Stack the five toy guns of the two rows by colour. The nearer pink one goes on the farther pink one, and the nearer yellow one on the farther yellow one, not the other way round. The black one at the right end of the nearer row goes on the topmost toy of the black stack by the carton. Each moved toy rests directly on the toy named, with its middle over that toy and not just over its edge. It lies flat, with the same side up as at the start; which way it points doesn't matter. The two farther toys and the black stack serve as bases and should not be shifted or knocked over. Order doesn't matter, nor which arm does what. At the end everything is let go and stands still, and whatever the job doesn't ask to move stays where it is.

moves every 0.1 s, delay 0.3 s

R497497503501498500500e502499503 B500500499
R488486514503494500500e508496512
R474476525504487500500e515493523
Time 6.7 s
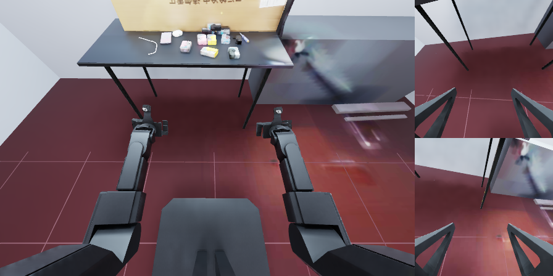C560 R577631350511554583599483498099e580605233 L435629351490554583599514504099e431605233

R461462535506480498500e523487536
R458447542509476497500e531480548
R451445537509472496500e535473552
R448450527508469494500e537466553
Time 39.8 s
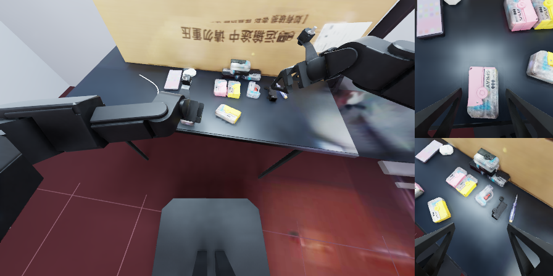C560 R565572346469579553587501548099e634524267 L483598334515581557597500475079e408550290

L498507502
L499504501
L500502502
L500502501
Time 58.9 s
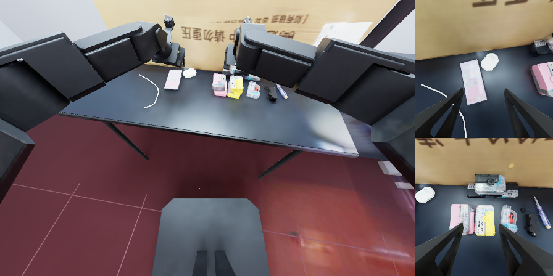C560 R529576372506582557599501488067e585534305 L466579384518579558595500470074e409531297

R504498501
R502497501
R500497501
R501497501
R501498501
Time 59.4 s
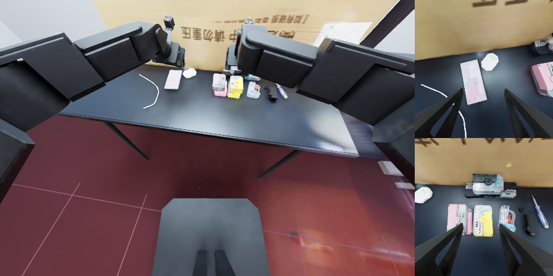C560 R531576372507582557599500488067e586534305 L466579384518579558595500470074e409531297

hold
hold
hold
hold
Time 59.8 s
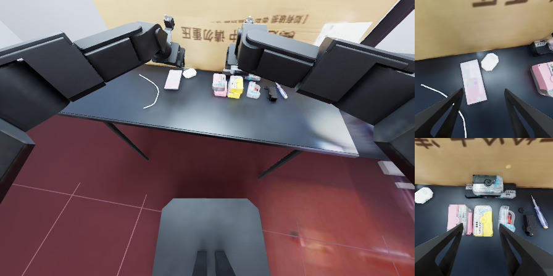C560 R531576372507582557599500488067e586534305 L466579384518579558595500470074e409531297

hold
hold
hold
hold
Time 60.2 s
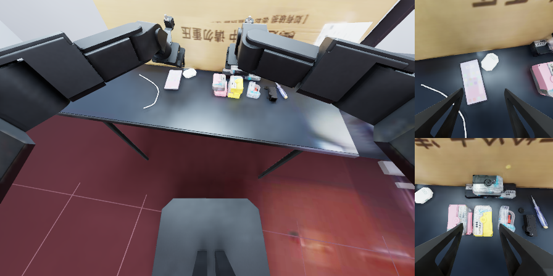C560 R531576372507582557599500488067e586534305 L466579384518579558595500470074e409531297

hold
hold
hold
hold
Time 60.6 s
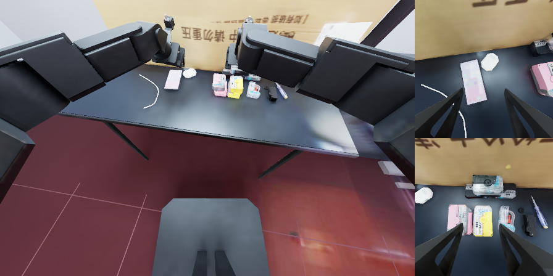C560 R531576372507582557599500488067e586534305 L466579384518579558595500470074e409531297

hold
hold
hold
hold
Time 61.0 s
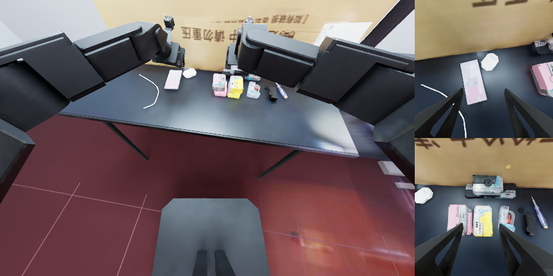C560 R531576372507582557599500488067e586534305 L466579384518579558595500470074e409531297

done
